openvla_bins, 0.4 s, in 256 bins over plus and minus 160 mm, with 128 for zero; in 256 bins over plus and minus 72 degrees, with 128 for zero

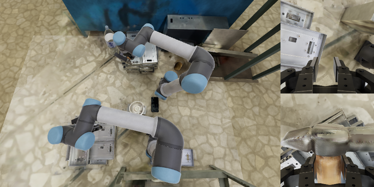R -88 -300 971, 13 8 99, -86 -48 15, 34. L -280 233 786, 32 17 93, 89 -38 -24, 24. Camera 1173, 0 -29 -96

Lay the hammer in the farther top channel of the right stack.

149 101 149 129 117 92 1 128 128 128 128 128 128 72
